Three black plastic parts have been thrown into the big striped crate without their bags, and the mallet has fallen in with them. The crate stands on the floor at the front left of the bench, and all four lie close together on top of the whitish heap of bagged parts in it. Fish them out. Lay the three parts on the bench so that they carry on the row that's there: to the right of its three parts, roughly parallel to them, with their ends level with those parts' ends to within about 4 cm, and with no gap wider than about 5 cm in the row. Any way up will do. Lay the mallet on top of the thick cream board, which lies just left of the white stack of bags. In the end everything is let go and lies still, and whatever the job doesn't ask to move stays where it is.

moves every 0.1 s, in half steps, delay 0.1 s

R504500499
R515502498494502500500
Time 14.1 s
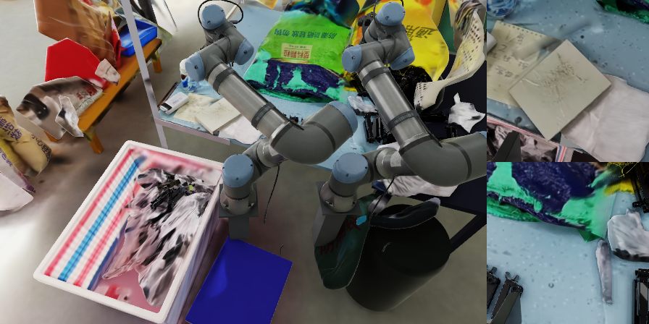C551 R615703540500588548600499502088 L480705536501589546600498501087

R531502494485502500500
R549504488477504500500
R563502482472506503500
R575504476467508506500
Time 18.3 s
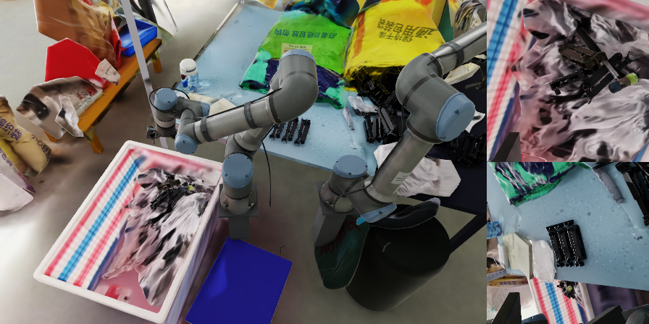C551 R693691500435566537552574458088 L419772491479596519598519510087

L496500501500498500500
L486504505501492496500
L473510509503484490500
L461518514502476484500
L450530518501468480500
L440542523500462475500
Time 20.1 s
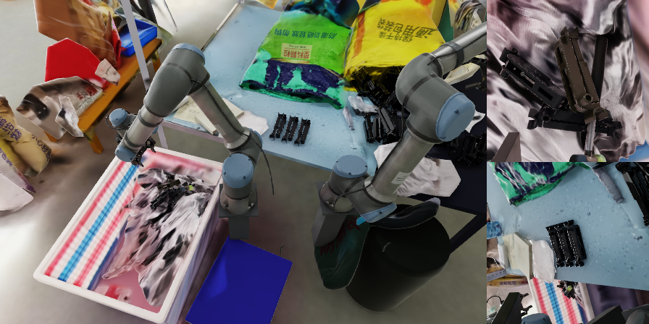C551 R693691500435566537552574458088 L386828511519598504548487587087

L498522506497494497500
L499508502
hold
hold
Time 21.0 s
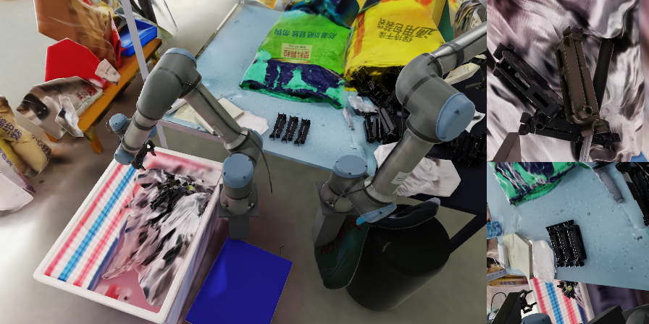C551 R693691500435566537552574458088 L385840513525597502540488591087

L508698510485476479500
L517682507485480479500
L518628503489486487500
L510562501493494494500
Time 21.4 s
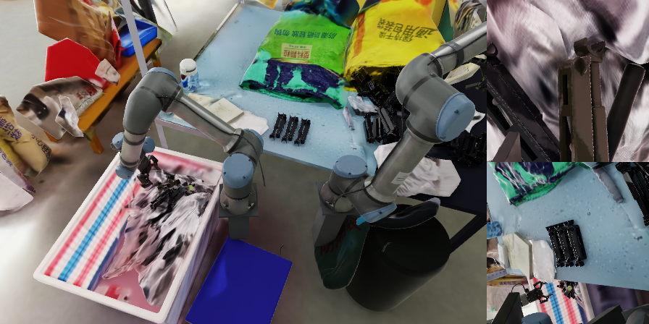C551 R693691500435566537552574458088 L386870514535594497528492596087

L504516501
hold
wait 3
L502512499502500501490
L507522498502500501490
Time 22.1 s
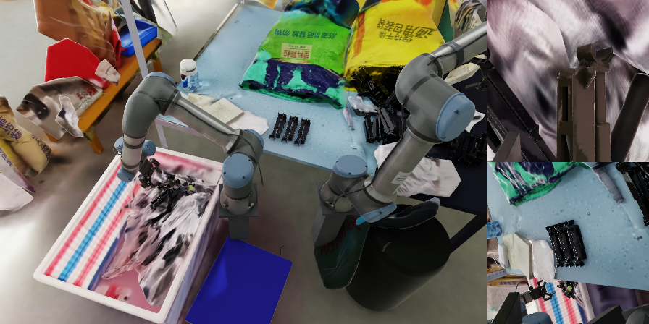C551 R693691500435566537552574458088 L387875514536593496526494596087

L511532497501498498491
L513532497
L513534497
L509524498
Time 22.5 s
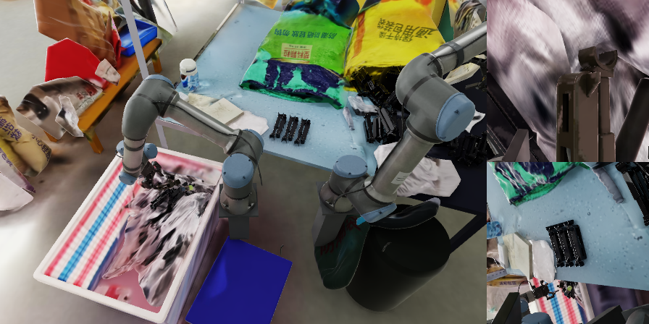C551 R693691500435566537552574458088 L389880514537593497525494597077

L511524499
L511526499
L515534500
L515532500
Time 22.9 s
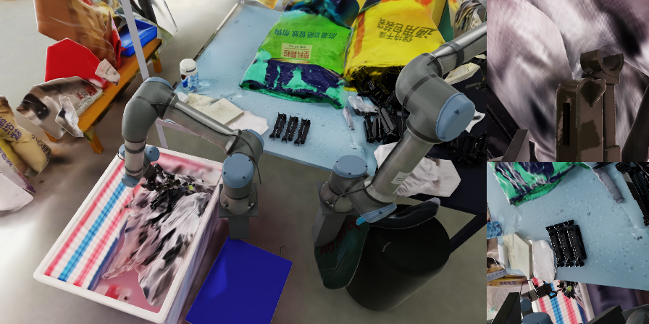C551 R693691500435566537552574458088 L391885514537593497525493597077

L510526501
L506520500
L506516500
L504510501502500501460
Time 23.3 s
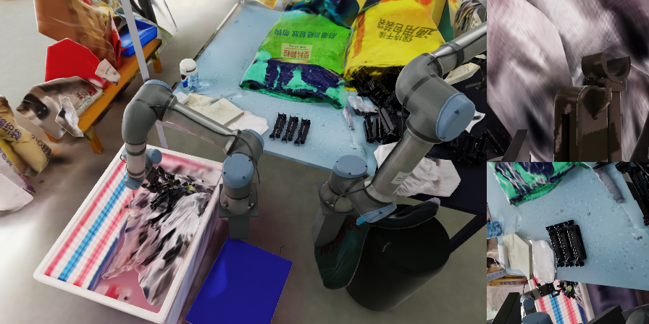C551 R693691500435566537552574458088 L392889514537593497525494597077

L502504501502500501460
L502502501500500500460
L502500499500500500460
L502500501500500500460
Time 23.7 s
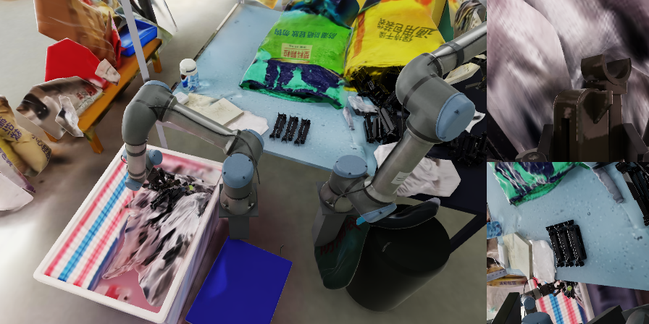C551 R693691500435566537552574458088 L393889514537593497525493597046

L502500501500500500460
L500500500500500500460
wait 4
L498488499
L498476499
L496466499
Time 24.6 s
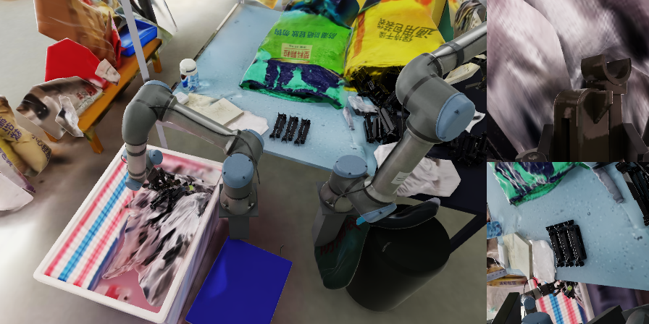C551 R693691500435566537552574458088 L393888514536593497525493597046

L496466499
L494466500
L496464501
L494464500
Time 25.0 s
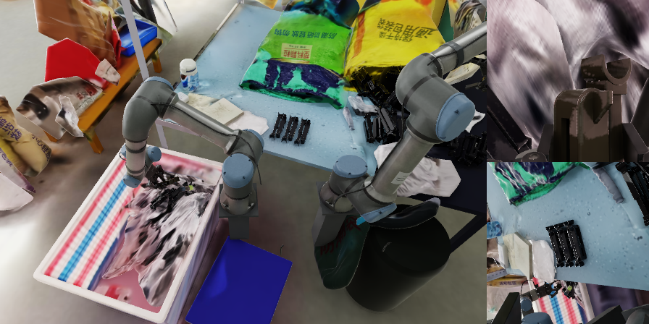C551 R693691500435566537552574458088 L392882514536593497525493597046

L496470499
L498484499
L501494498
hold
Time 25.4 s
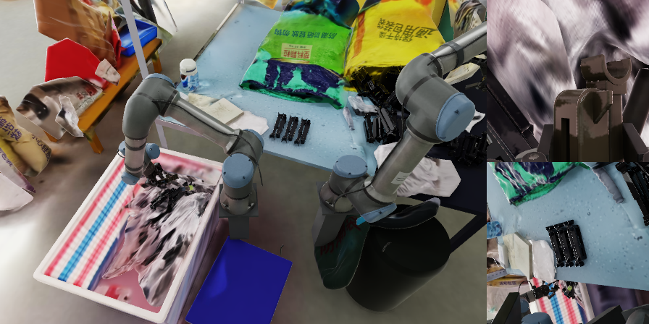C551 R693691500435566537552574458088 L391878514536593497525493597046

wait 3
L496490499
L490462497
L483422493499498502490
L478380488501496502490
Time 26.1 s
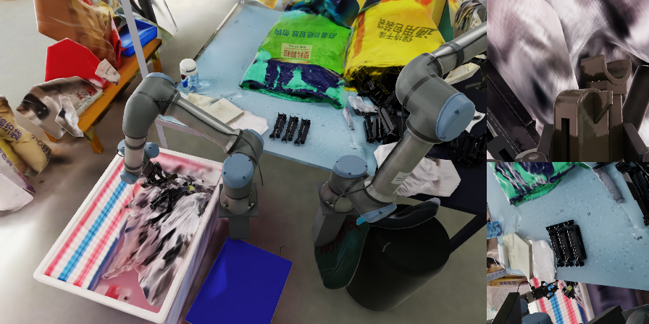C551 R693691500435566537552574458088 L390872513536593497525493597046

L480346482501494504490
L486318476503494505490
L498298470503494505490
L514288462503494505490
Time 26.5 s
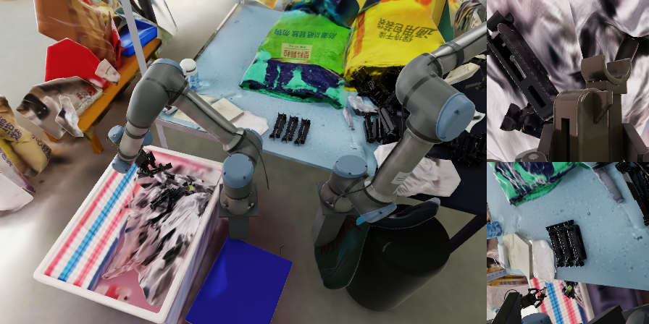C551 R693691500435566537552574458088 L387842509534594499522493597046

L534286459503492505490
L554292454503492505490
L571306453503492505490
L583324454502494507490
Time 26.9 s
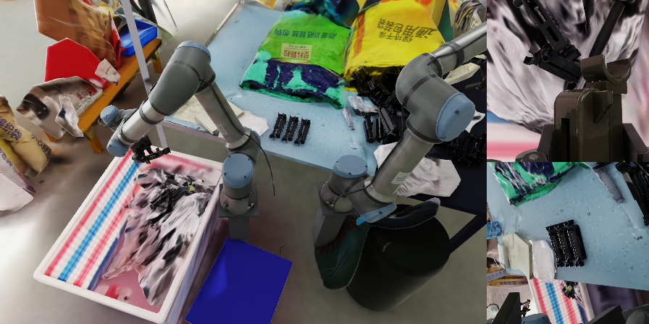C551 R693691500435566537552574458088 L396804501531595502517492598046

L590346458500494506490
L591370462501494504490
L587396467501494502490
L578422473501494502490
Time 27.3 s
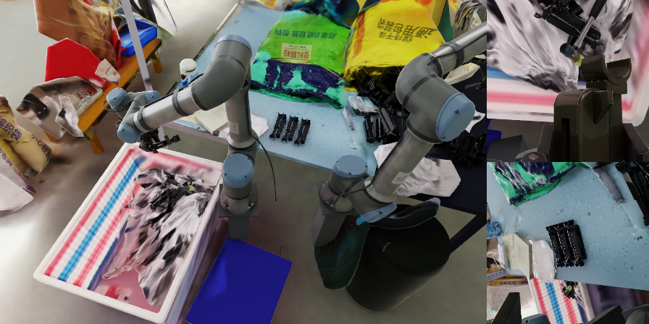C551 R693691500435566537552574458088 L412779494528596504514492599046

L561446481
L538468489
L516486494
L504498499
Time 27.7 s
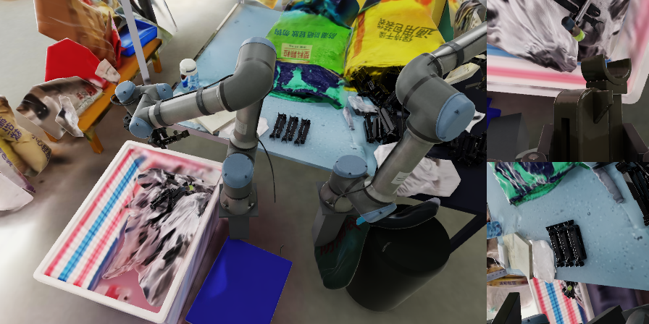C551 R693691500435566537552574458088 L420771491527596505512492599046

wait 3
L503502505501500502490
L505504520501504502490
L512506540503510505490
L520510565503518505490
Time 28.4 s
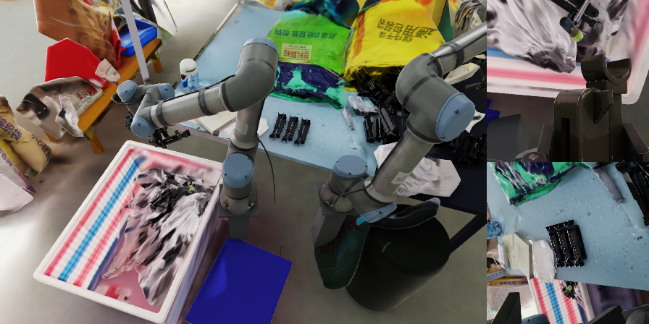C551 R693691500435566537552574458088 L421772493526596505514491599046

L531514587504524509490
L545518605506530510490
L561518620508534510490
L581520631510538511490
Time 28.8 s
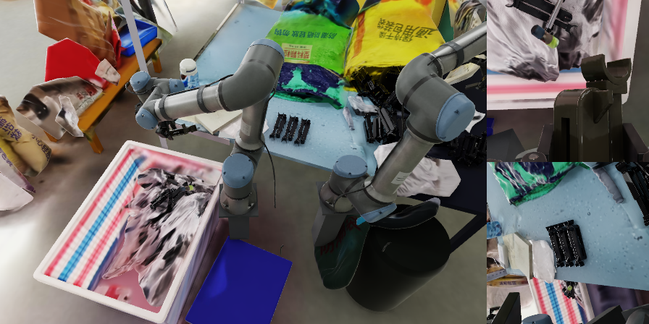C551 R693691500435566537552574458088 L428775511520598504532489594046

L603522641511542511490
L625522645514546510490
L648520643516550508490
L673520635516552508490
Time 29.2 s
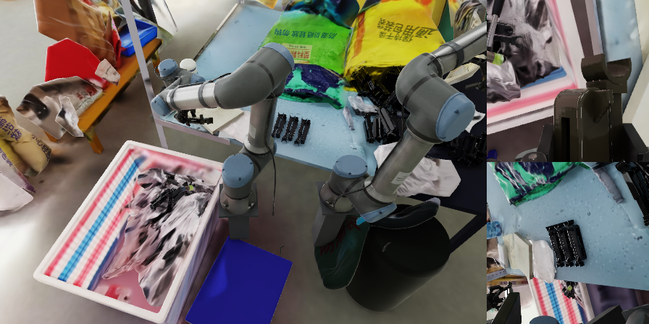C551 R693691500435566537552574458088 L445778534516599506555486583046

L697520623519554507490
L718518607519554505490
L734516587520556503490
L747514561520556501490
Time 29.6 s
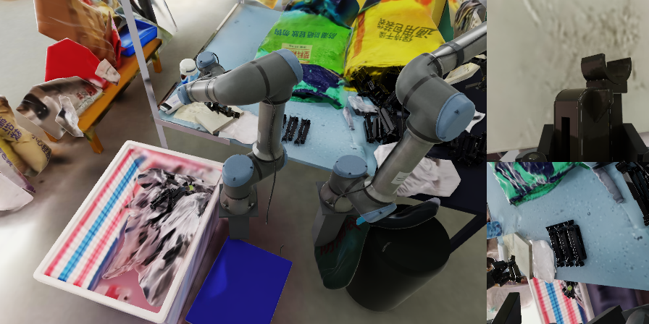C551 R693691500435566537552574458088 L486781557515598514582480554046

L753512536521554499490
L757508508519554497490
L751506484518552494490
L740506460516552494490
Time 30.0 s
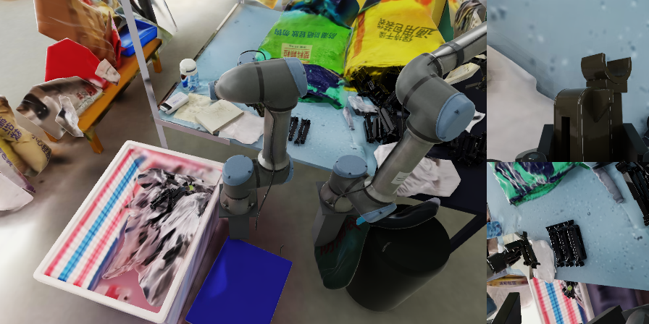C551 R693691500435566537552574458088 L526783561520596520594475525046

L724506442515548491490
L708504427512544493490
L683502418513540491490
L659500416510536492490
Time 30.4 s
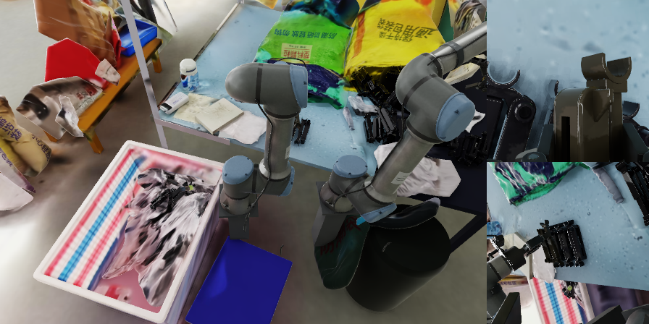C551 R693691500435566537552574458088 L570784549532592521595469491046

L631500421508530492490
L603500430505524495490
L575500445503518495490
L545500464503512497490
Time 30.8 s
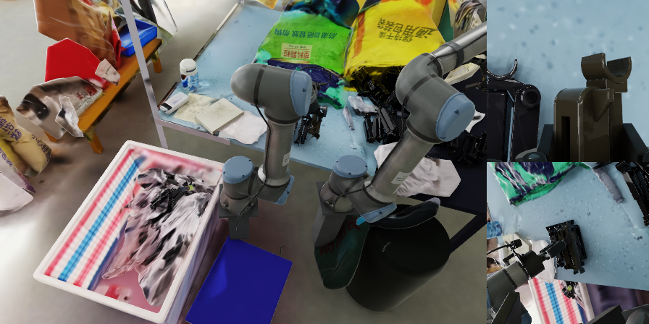C551 R693691500435566537552574458088 L591783536539590519590467473046

L519500484
L505502497
hold
hold
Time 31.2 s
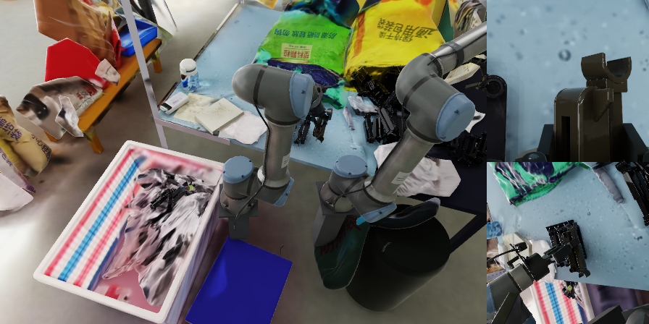C551 R693691500435566537552574458088 L593783534540590519590466471046

hold
hold
L496508507
L490516514
L485524519
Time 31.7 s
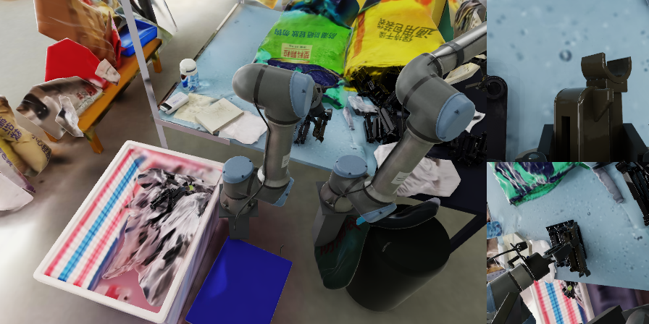C551 R693691500435566537552574458088 L592785535540590519590466471046

L485526517
L485526517
L487526517498500501490
L491518512
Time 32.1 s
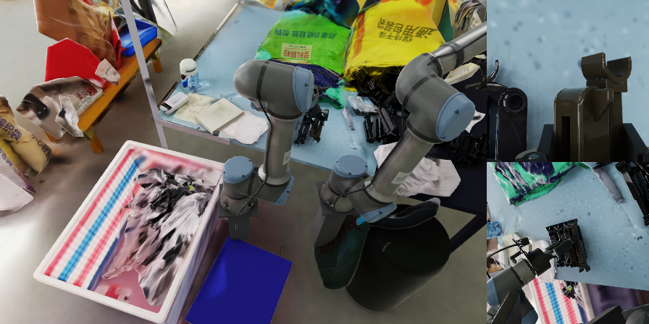C551 R693691500435566537552574458088 L590789538540590519590466471046

L497520505
L498524499
L498534499
L498534499
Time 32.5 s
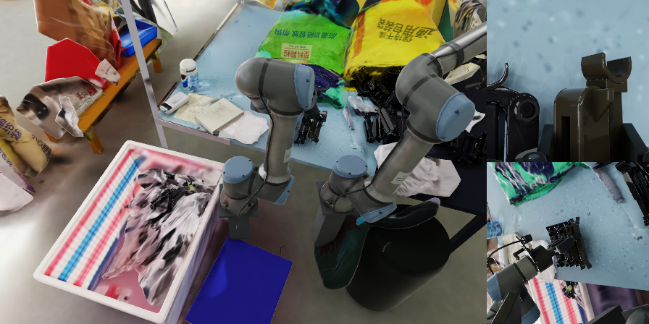C551 R693691500435566537552574458088 L589793539540590518590466471046

L498536499
L500500500500500500490
L500500500
L502474501
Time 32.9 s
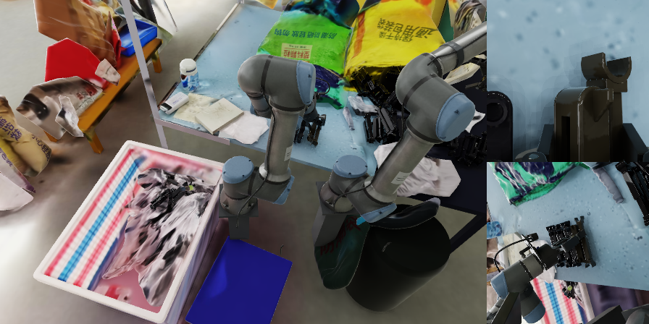C551 R693691500435566537552574458088 L589796540540590518590466471046

hold
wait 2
L510502492
L518504486
L526506480
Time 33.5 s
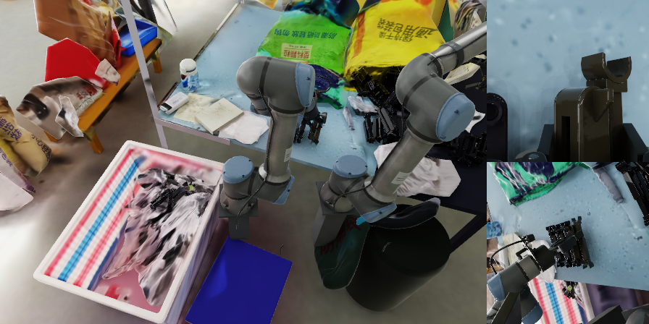C551 R693691500435566537552574458088 L591794538540590518589466471046

L525508482
L518506486
L508514494
L500522500
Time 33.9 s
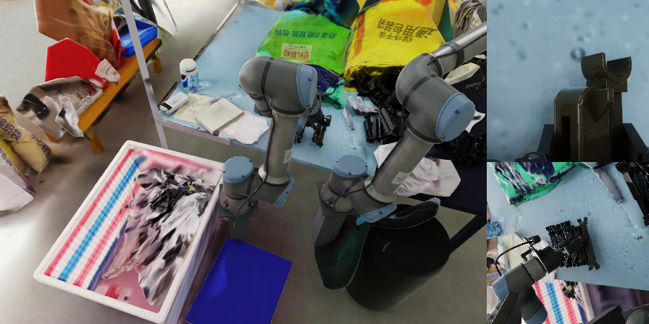C551 R693691500435566537552574458088 L594795536540590518589466471046

L499526502
L499522502
L499510502500500500517
L498506499500500500517
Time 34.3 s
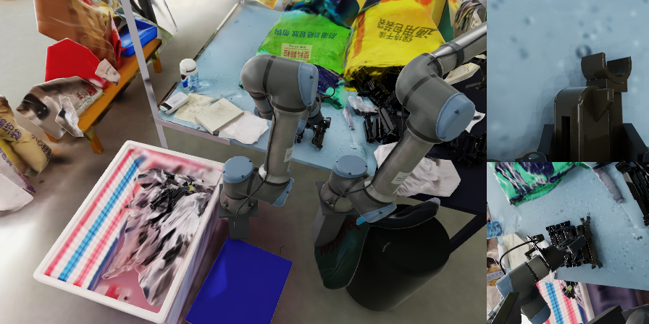C551 R693691500435566537552574458088 L594799536540590518589466471046

L498502499500500500517
L500500500500500500513
hold
hold
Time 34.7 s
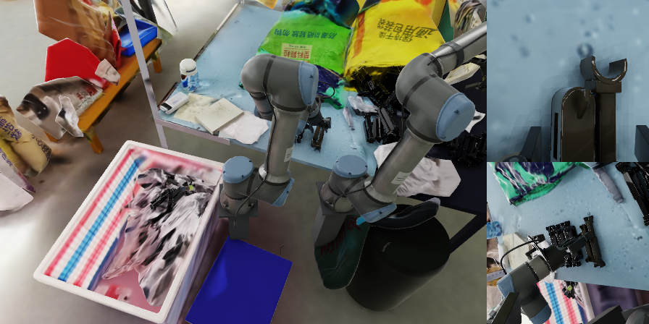C551 R693691500435566537552574458088 L594799536540590518589466471062

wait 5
L496488499
L494476498
L494466498
L494468498
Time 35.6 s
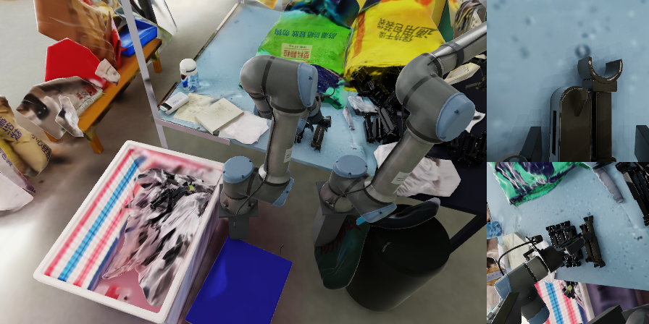C551 R693691500435566537552574458088 L594796535540590518589466471062

L496474499
L494474498
L494472498
L494466498
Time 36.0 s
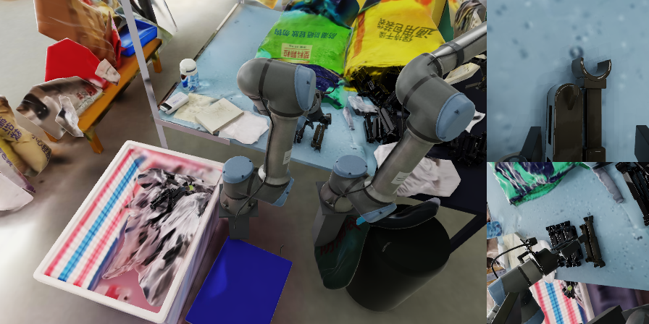C551 R693691500435566537552574458088 L593791535540590518589466471062

L494466500
L496472501
L496484501
L498494499
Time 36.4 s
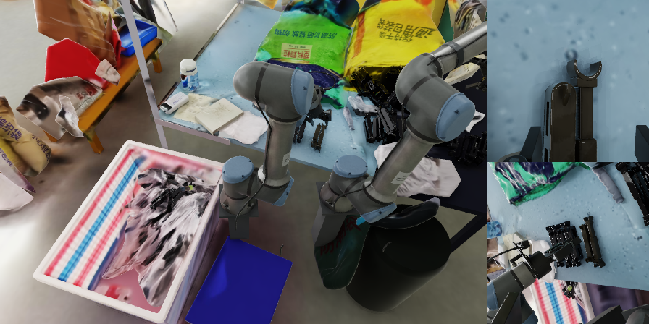C551 R693691500435566537552574458088 L592786535540590518589466471062

hold
hold
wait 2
L492498508498500508494
L484494514494500513494
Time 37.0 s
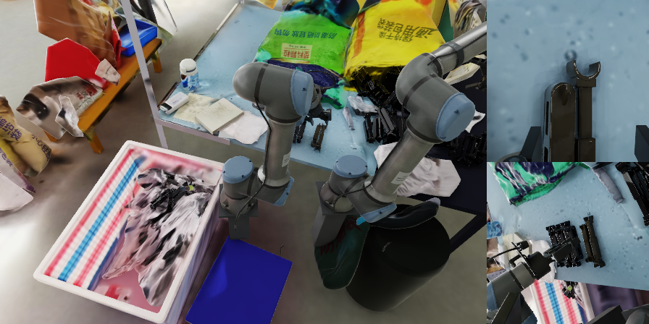C551 R693691500435566537552574458088 L592786535540590518590466471062

L477488523493502519494
L478488519493502517500
L478490521493502517493
L476494521493500517494
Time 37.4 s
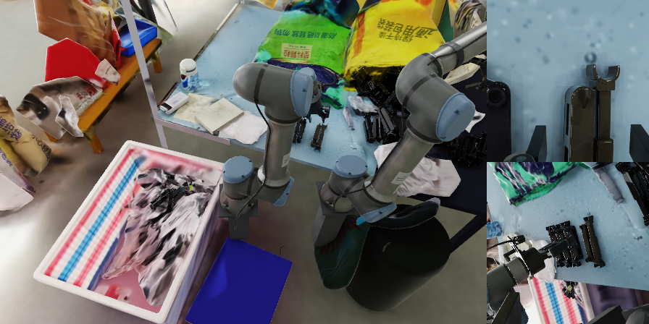C551 R693691500435566537552574458088 L588784538530595514593475472056

L478496521492502516494
L478500519493502517500
L481500518494502515494
L483500516494500513494
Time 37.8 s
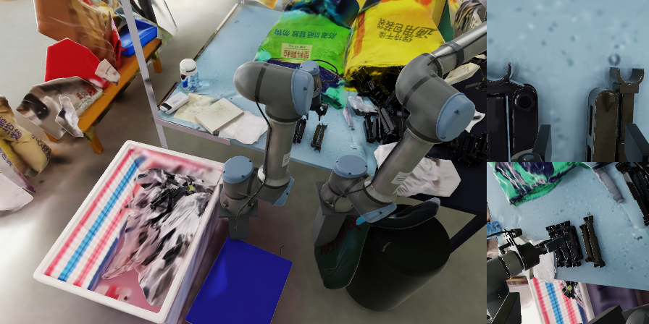C551 R693691500435566537552574458088 L584783542520598509594483472050

L486498515495500511494
L486500513495502511500
L486500513495502511500
L489500511496502509500
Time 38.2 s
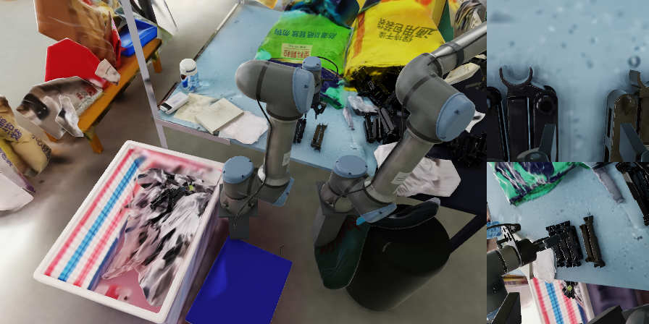C551 R693691500435566537552574458088 L581783544513599506595489471044

L492500508498500508500
L492500506498500506494
L492502506498500506494
L492502508497500505494
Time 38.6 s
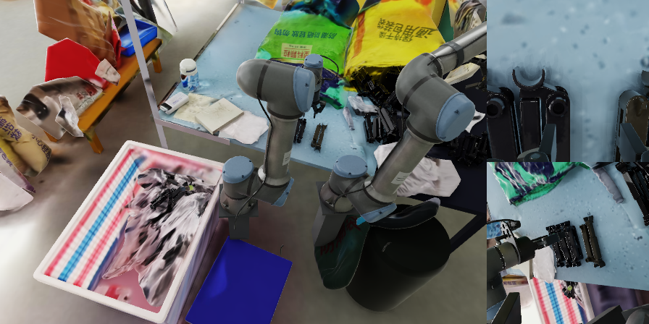C551 R693691500435566537552574458088 L580783545509599504596492472038

L492504508497500505500
L494502509497500505500
L494502507
L494502507498502506500
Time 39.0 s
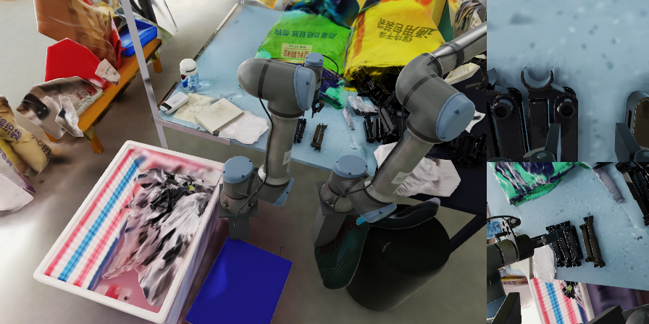C551 R693691500435566537552574458088 L578783547506600502596495472038

L495502505
L497502505
L497502503499500504500
L497502505
